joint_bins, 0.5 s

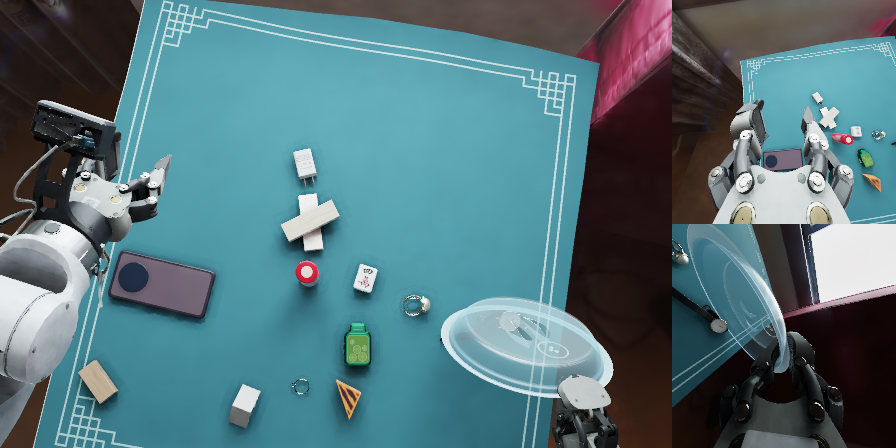R joints -139 -33 84 -108 -121 42 -5, 281 -313 187, 94 30 -14, 22 -27 94, 9. L joints 89 -62 -84 -127 65 13 -57, 452 244 291, 80 -12 -58, -14 -99 0, 48. Camera 305 -8 948, 16 3 -99, 17 -99 0

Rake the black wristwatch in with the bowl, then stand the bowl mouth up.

121 118 138 129 128 123 115 0 128 128 128 128 128 128 128 101
